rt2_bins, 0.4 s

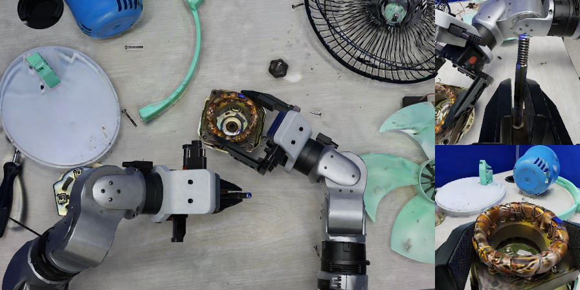R 313 -60 100, 58 80 -11, 81 -59 -1, 70. L 196 -49 167, -4 -86 -51, -99 8 -6, 8. Camera 134 -21 848, 19 -2 -98, -9 -100 0

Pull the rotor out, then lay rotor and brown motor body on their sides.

0 128 128 128 128 128 128 165 104 126 100 166 128 106 255
